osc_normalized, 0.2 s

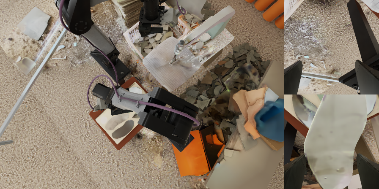R -76 14 -7, -2 7 -100, 54 84 5, 65. L 209 199 132, 6 -9 -99, -75 -66 1, 68. Camera -91 -108 747, 12 13 -98, 74 -68 0

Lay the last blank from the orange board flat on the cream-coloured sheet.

[-0.107, 0.004, -0.063, -0.006, 0.003, 0.103, 0.46, 0.000, 0.000, 0.000, 0.000, 0.000, 0.000, -0.55]
